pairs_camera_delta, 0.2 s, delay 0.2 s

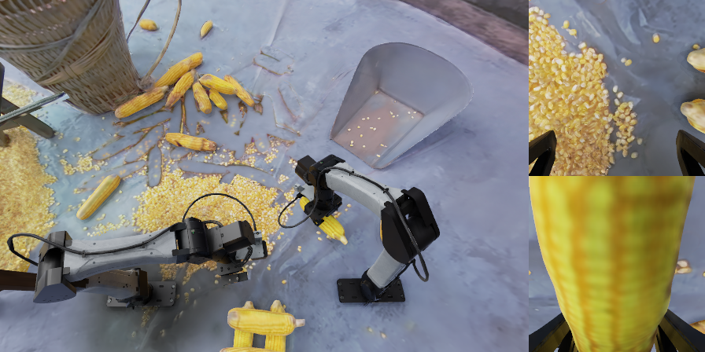R 190 135 910, 13 62 77, 75 -57 33, 57. L -64 227 780, 34 39 86, 17 87 -46, 97. Camera 930, 1 -50 -87

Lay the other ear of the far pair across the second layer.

R: position x=-10 y=-13 z=-40 rotation rx=+2.0 ry=+0.9 rz=+4.1 grip=-41 | L: position x=-40 y=-50 z=+29 rotation rx=-1.1 ry=-4.4 rz=-2.8 grip=+1
